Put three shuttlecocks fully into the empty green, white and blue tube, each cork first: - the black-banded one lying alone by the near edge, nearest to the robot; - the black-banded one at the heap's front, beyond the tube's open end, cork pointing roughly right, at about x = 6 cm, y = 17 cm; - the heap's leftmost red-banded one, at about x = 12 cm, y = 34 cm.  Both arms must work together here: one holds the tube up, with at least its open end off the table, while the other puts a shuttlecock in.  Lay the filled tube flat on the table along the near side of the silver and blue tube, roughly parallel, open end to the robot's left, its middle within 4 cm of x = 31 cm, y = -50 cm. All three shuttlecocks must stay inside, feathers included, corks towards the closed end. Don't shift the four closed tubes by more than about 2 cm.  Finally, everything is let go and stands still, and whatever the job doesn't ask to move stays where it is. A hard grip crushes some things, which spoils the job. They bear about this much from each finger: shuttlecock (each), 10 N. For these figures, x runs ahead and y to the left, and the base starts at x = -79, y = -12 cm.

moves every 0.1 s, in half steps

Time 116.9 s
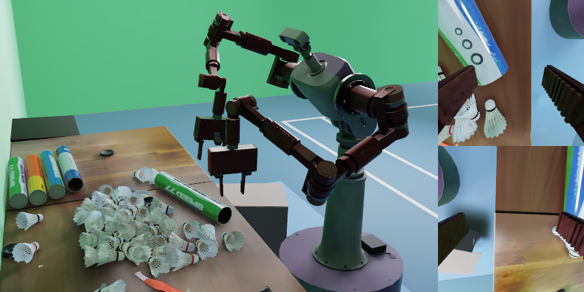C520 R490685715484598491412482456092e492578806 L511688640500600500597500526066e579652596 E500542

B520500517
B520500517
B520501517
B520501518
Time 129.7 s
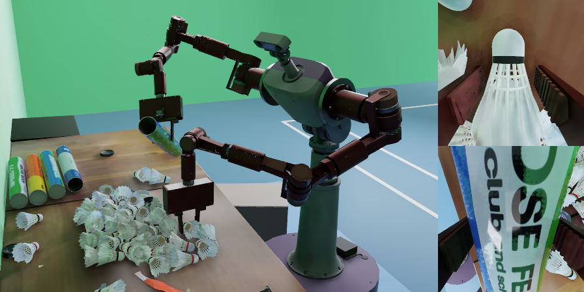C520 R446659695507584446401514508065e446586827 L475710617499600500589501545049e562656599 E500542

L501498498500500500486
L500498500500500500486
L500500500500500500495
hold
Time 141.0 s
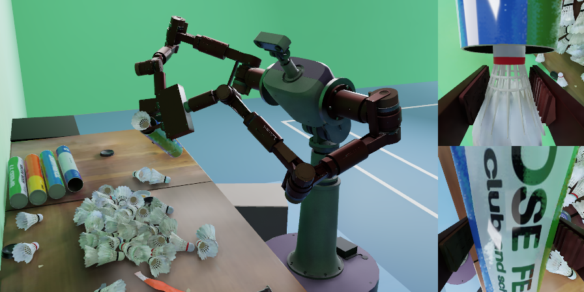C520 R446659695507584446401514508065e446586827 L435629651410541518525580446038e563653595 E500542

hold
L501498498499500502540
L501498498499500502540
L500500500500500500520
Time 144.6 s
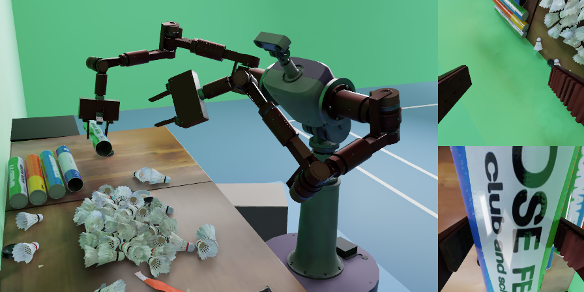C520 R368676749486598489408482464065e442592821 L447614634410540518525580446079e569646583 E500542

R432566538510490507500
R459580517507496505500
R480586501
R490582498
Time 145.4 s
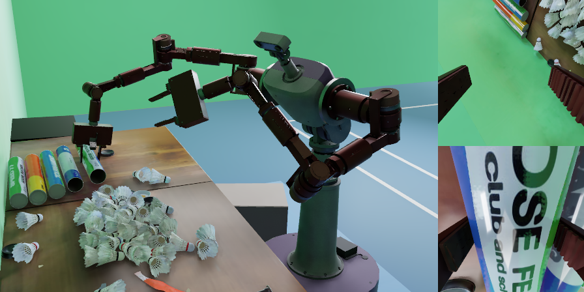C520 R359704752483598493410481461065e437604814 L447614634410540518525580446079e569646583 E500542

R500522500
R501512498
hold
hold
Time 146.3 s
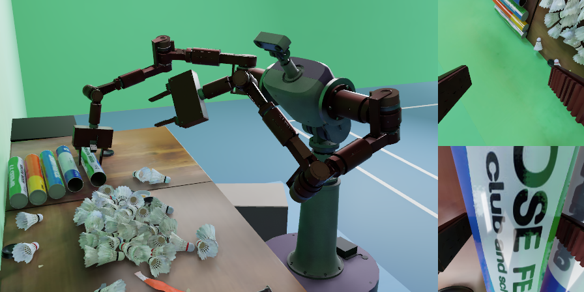C520 R359706752483598493410481460081e437605814 L447614634410540518525580446079e569646583 E500542

hold
R503484500
R506468502
R508440506
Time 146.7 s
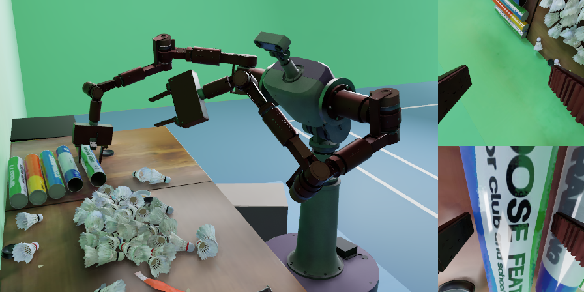C520 R359701751483598492410481460081e438602815 L447614634410540518525580446079e569646583 E500542

R511416508
R513406506
R513406506
R508432506
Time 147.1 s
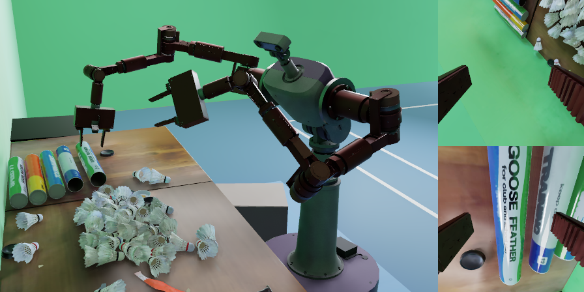C520 R362685752483598492410481460081e440595819 L447614634410540517525580446079e569646583 E500542

R505456503
R503480502
R500494500
hold
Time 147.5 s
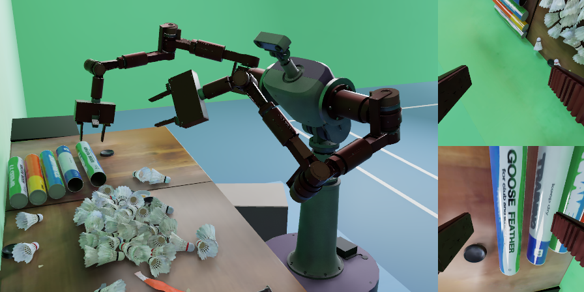C520 R363679752482598492410481460081e441592820 L447614634410540517525580446079e569646583 E500542

hold
hold
hold
hold
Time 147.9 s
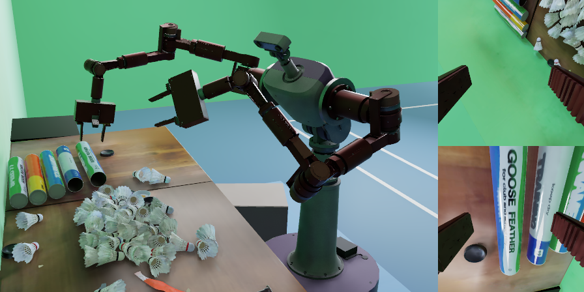C520 R363679753483598492410481460081e441592820 L447614634410540517525580446079e569646583 E500542

hold
hold
hold
hold
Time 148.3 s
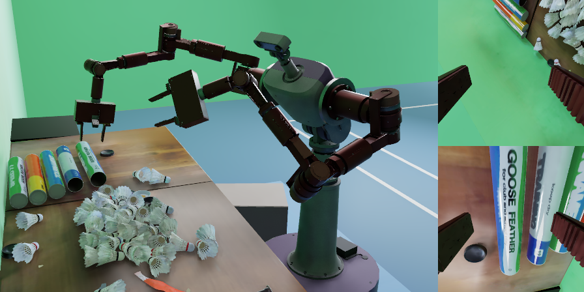C520 R363679753483598492410481460081e441592820 L447614634410540517525580446079e569646583 E500542

hold
hold
hold
hold
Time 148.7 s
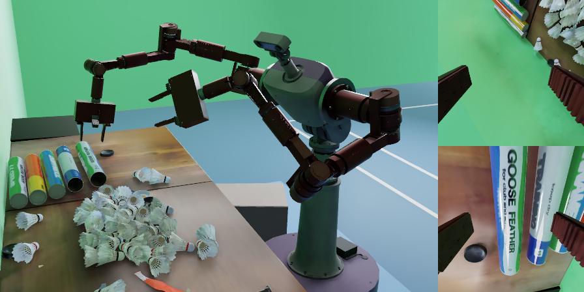C520 R363679753483598492410481460081e441592820 L447614634410540517525580446079e569646583 E500542

done
